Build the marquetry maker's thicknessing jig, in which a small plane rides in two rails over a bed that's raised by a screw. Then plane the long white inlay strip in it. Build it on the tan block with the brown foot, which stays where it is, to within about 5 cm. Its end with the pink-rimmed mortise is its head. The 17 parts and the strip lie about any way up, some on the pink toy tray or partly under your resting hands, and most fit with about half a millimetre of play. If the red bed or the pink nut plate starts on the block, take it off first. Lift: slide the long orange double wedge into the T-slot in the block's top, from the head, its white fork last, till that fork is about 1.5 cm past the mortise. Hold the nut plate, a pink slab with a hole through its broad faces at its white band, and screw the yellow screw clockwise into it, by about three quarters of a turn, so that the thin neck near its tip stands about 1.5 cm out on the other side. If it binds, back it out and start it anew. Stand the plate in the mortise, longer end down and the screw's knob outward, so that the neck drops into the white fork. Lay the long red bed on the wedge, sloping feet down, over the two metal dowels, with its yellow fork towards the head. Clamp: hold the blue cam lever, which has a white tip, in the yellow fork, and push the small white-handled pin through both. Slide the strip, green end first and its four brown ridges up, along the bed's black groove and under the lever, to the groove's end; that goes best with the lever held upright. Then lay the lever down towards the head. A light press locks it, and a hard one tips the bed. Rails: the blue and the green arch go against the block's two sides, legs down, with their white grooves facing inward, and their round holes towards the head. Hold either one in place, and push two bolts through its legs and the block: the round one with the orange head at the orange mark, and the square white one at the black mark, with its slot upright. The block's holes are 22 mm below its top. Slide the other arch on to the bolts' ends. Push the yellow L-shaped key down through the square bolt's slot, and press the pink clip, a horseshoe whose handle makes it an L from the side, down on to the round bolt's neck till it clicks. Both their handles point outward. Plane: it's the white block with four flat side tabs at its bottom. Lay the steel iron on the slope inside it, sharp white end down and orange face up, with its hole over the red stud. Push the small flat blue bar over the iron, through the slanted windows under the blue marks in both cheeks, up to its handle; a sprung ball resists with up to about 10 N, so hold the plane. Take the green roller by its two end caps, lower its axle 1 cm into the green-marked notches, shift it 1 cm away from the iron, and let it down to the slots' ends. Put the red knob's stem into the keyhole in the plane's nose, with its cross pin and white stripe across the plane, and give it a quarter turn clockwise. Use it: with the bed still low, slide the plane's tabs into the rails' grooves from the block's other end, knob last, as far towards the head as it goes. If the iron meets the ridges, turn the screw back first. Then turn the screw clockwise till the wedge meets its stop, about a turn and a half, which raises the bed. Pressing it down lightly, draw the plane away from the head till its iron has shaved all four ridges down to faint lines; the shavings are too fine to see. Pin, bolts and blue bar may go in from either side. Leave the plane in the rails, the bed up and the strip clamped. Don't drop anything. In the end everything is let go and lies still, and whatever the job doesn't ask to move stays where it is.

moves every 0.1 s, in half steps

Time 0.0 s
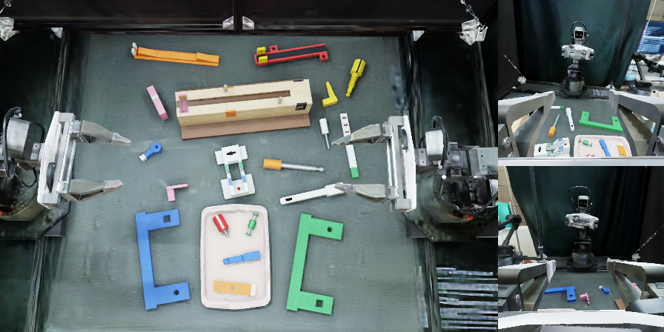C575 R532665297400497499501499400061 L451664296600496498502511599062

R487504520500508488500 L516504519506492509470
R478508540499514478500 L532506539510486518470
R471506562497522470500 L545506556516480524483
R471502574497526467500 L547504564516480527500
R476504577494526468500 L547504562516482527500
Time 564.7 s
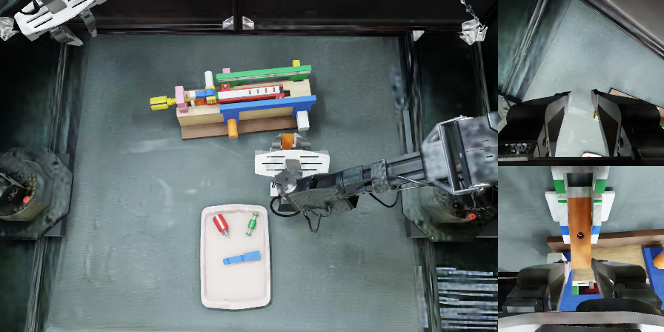C575 R520730330499571571600501500024 L418692367505599509414509449022

R496498491502498501490
R495498492
R494498494
R496500495
R495502497
R496504495
R498506496
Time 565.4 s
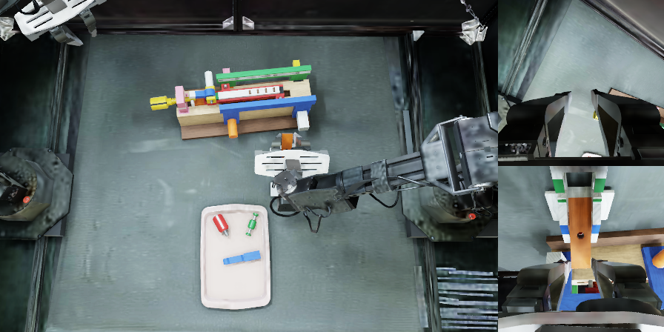C575 R520730330499570571600501501024 L418692367505599509414509449022

R497506498
R498508499
R500508500
R500510500
R502510501
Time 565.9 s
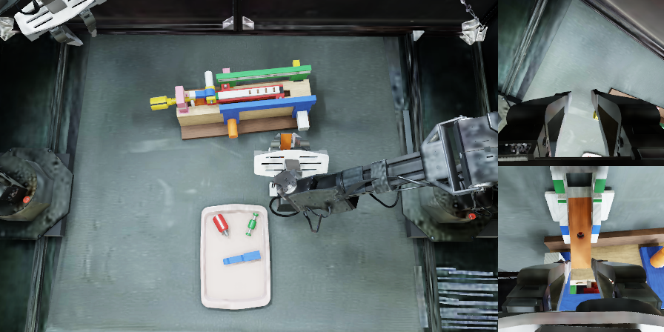C575 R519730330497570571600502502024 L418692367505599509414509449022

R503508499
R503508499
R503508499
R503508499
R503508499
R503508499
R503506499
R503504499
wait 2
R500502500501500498515
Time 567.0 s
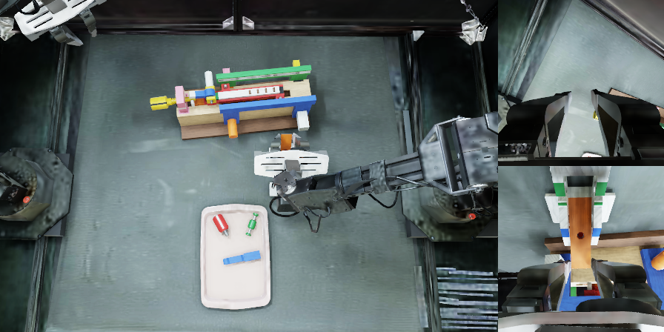C575 R519731330498570571600502501024 L418692367505599509414509449022

R500502500501500498515
R500502500500500500513
hold
hold
hold
hold
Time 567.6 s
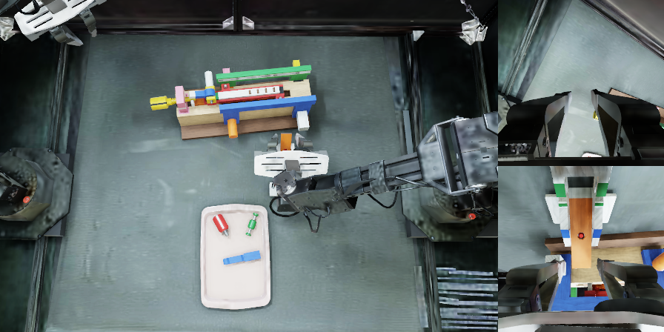C575 R520731330498570571600501501037 L418692367505599509414509449022

R498478492 L526496500500510500513
R498458485 L549494500497522501513
R510448487498498496500 L574494494496532502508
R516446489494494494500 L584492493496534502500
R512464491495494497500 L560494495497524501500
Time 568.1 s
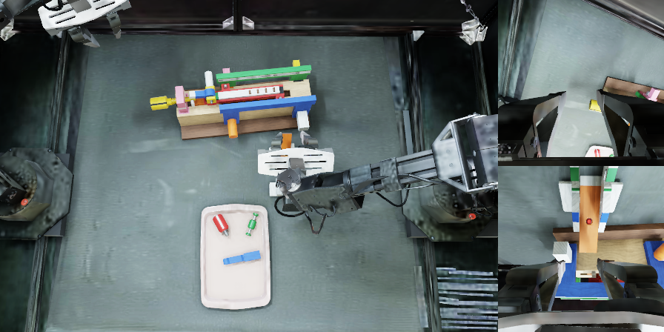C575 R522725330500571570600498502037 L430692365504600505407506465034

R527482505493492493500 L559494492498524499500
R544494516491488488500 L566494489500528500500
R537496516492492490500 L557494488500524500500
R539496517492492490500 L563496482499524502500
R542496516491490492500 L567498483497528501500
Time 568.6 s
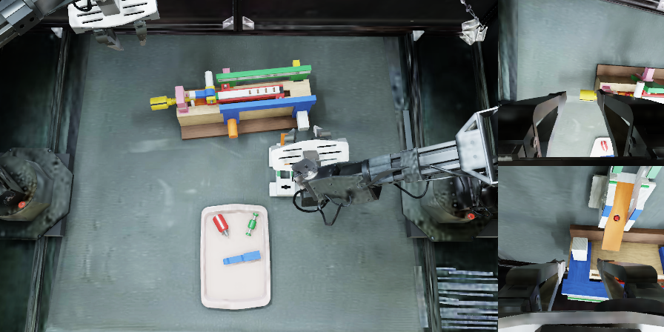C575 R530724332502575566599490509037 L442692363504600502402504482034

R535496512493490493500 L559498485498524499500
R534494514491490495500 L554498481500522500500
R539496512493486493500 L552498480500520500500
R537494513491488495500 L553500479500522500500
R529494511493490496500 L550500477498522499500
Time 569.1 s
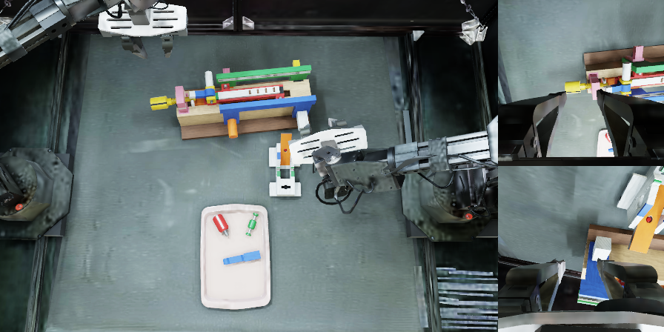C575 R538723335500578562597485519037 L454694358502600500400502499034

R524496507494492499500 L547500477498520499500
R520496505496492500500 L547500477498520499500
R520498505497492498500 L546500474500520500500
R518498504497490498500 L545500473500520500500
R518496504497490498500 L546500472501520498500
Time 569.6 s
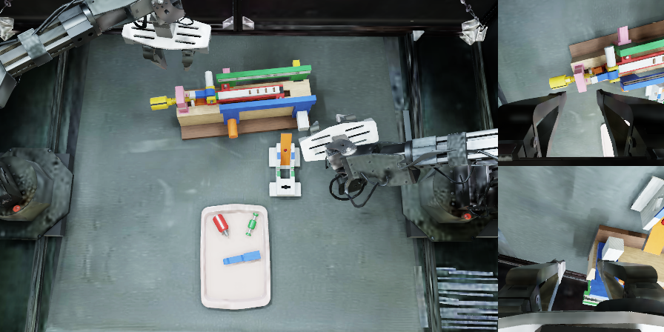C575 R542722337497580560596485525037 L463696353501600498401501514034

R516496505497492501500 L544500471498520499500
R516496505497492501500 L545500469499520497500
R516498505497490498500 L545502469498520499500
R514498504498490499500 L546504467498520499500
R514498504497490501500 L545504465499520497500
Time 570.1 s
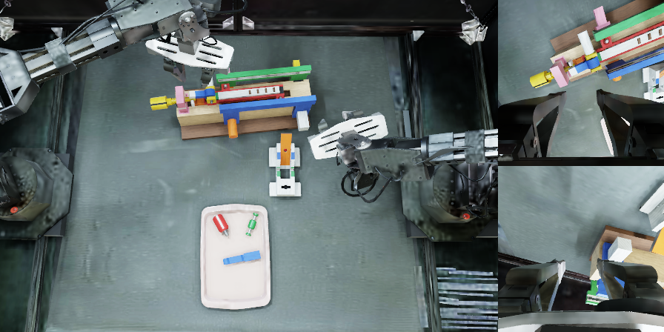C575 R545722338493581558594486531037 L472699346499600496404500528034

R514496504497490501500 L542502462501520498500
R515496507498490499500 L543504461501520498500
R514498504498490499500 L544504459500522500500
R512498503499490502500 L542506458498522499500
R510498504499488502500 L541504457499522497500
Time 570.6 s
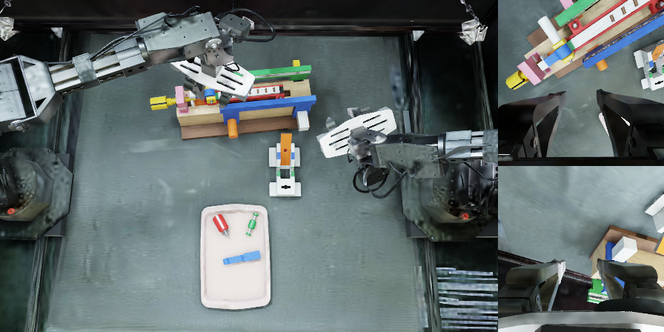C575 R548720339488582556592487538037 L481702337497600495410499543034

R510498504499488502500 L542506455499520497500
R511496505502486501500 L541506452498522499500
R510496504502484501500 L540508450498522499500
R507496504501484503500 L539508444498522499500
R506496506501484503500 L539510444498522499500
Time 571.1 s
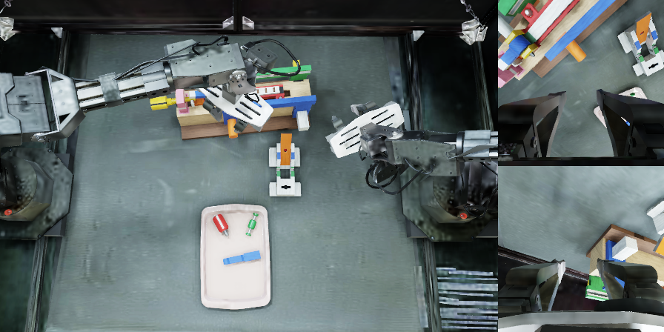C575 R549719340480581555587489548037 L489707327494600494418498557034

R504496505502484504500 L538508441499524497500
R502496504503482502500 L537510440498524496500
R499494502505480503485 L534512437497524498500
R499496502504478505485 L533512436497524498500
R494494501507474507491 L532514433498524499500
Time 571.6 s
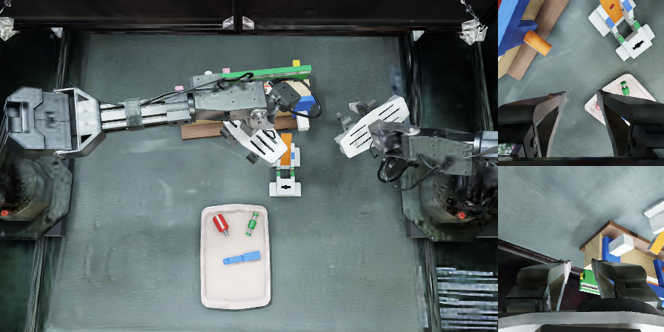C575 R550717341469578554580491559024 L496713314491599493429498571034

R492492502510470506500 L531514430498526499500
R482494498511464505500 L531516427498526499500
R475496494513460506500 L527516425497526498500
R482500496508472502500 L520506449498516496500
R477504491508472502500 L518506448498518496500
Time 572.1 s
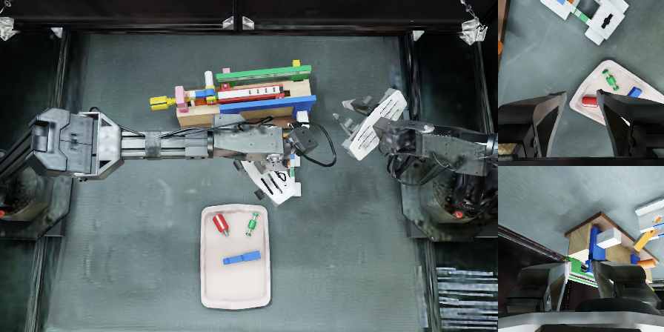C575 R546715340452572550564489576023 L500720299487599494443498582034

R471508487509466501500 L520510442498520496500
R476510490506472499500 L515504453498516496500
R473518486504472498500 L514506443498518496500
R469526478502466497500 L516510437498520496500
R474524482502472497500 L514506450498516496500
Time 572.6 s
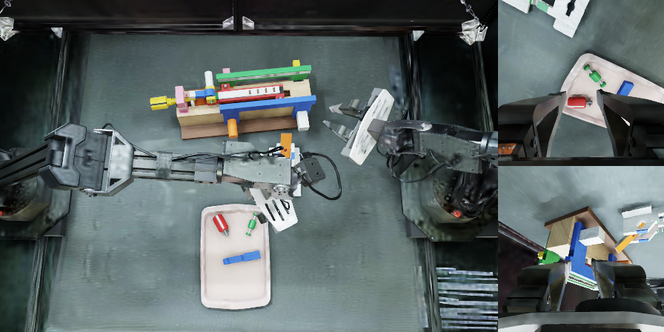C575 R540717337441569541545486588023 L502726288485599494454498589034

R473530479499472497500 L511506441498518496500
R470540472496468495500 L511510436497520498500
R476538474496472495500 L510510445497518498500
R478542470494472494500 L507510436497520498500
R477546465491472495500 L505512435497520498500
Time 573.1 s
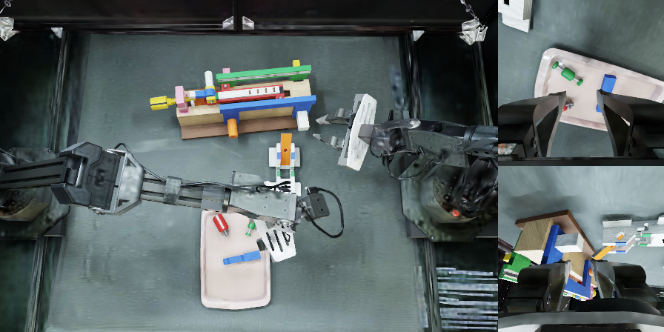C575 R535724331435572526524487596023 L503732276483598495467499594034

R479544469489474495500 L505510439497520498500
R484544469486478496500 L504504448498516496500
R486540473489480495500 L504498463498512496500
R485534474490482496500 L505494473498508496500
R485528479492486498500 L506490478496506495500
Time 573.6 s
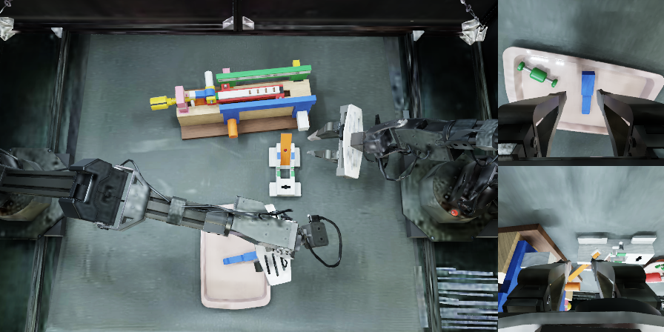C575 R532733325435575510508494599023 L502737267481598496477499597034

R488518488494490499500 L506486483497504493500
R492514490494492499500 L506482490499502494500
R494514491494494499500 L504482493
R494514491494494499500 L505480496
R492514490494494499500 L507480497
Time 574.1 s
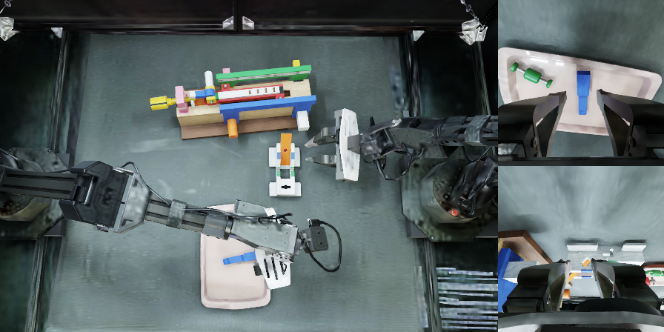C575 R532736322436577503502498600023 L502737266481598496478499598034

R494516491494496499500 L507480497
R494514491493496500500 L507480497
R494510494 L507480497
R494504499 L507480497
R494502501 L507480497
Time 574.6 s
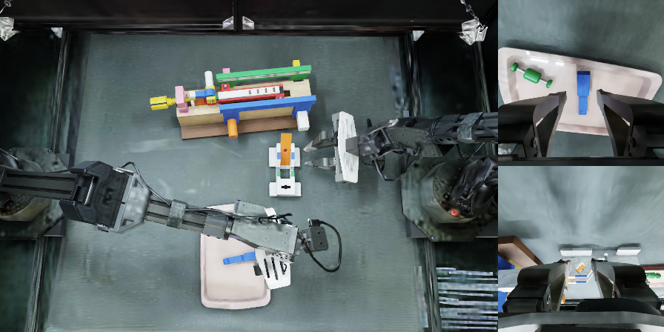C575 R531738320436577499500501600023 L503737266481598496478499598034

R494502501 L507480497
R494502501 L507480497
R494500501 L507478497
R494500501 L507478497
R494500501 L506482499
R494500501 L506482499
R494500501 L504482498
R494500501 L504482498
R494500501 L504482498
R494500501 L504482498
R494500501 L504482498
R494500501 L504482498
R494500501 L504482498
R494500501 L504482498
R494500501 L504482498
R494500501 L504484500
R494500501 L503488499
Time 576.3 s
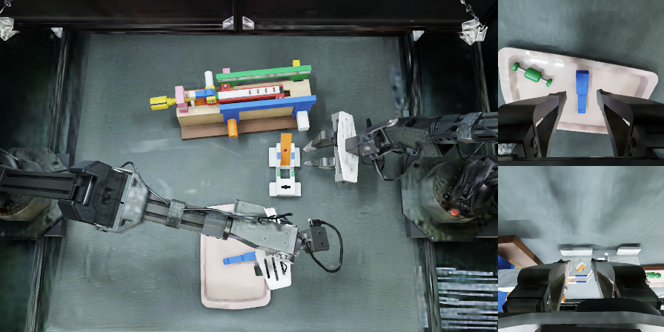C575 R531738320436577499500501600023 L503736266482598496478500598034

L503492499
L503492499
L503492499
L503492499
L503492499
L503492499
L503492499
L503492499
L503492499
L503492499
L502494501
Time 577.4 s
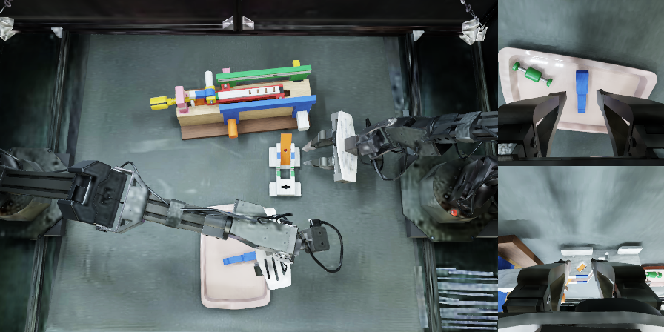C575 R531738320436577499500502600023 L503736265482598496478500598034

L502496501
hold
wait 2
L500514500
L500526500
L496534500
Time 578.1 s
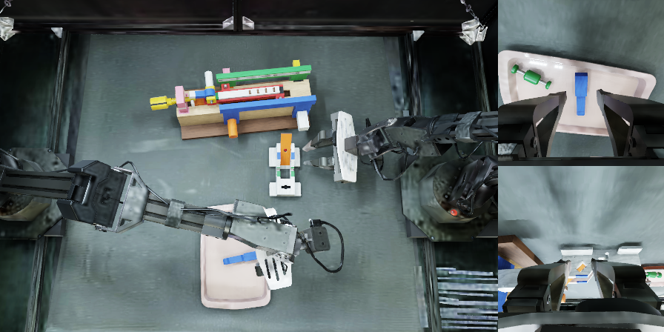C575 R531738320436577499500502600023 L504737265484599496478501598034

L494530499
L493528500
L494528499
L493530500
L491532499
